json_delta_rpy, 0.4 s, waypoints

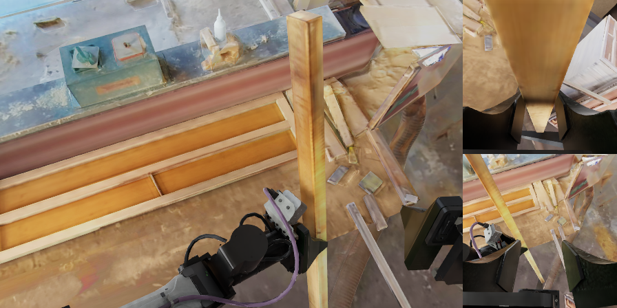R 190 -249 469, 92 3 -38, 3 -100 -2, 61. L 238 -164 186, 47 -86 -20, -75 -51 41, 40. Camera 51 -14 882, 47 1 -88, 0 -100 -1

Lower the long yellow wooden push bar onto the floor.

{"right": {"position": {"x": 0.1, "y": 0.0, "z": 0.0}, "grip": 0.69}, "left": {"position": {"x": -7.8, "y": -43.8, "z": -9.9}, "rotation": {"roll": -1.8, "pitch": -12.5, "yaw": -11.5}, "grip": 0.00}}
